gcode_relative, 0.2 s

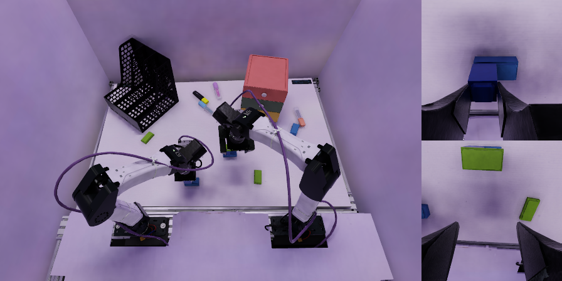R 255 -69 149, 34 2 -94, 7 -100 0, 74. L 181 127 56, 34 0 -94, 2 -100 1, 31. Camera -185 8 952, 52 2 -86, 0 -100 -2

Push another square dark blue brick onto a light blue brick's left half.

T1 G91 G1 X0.0 Y0.0 Z0.0 A0.0 B0.0 C0.0 S73.9
T2 G91 G1 X-0.4 Y0.4 Z-3.2 A0.6 B0.5 C0.1 S17.0
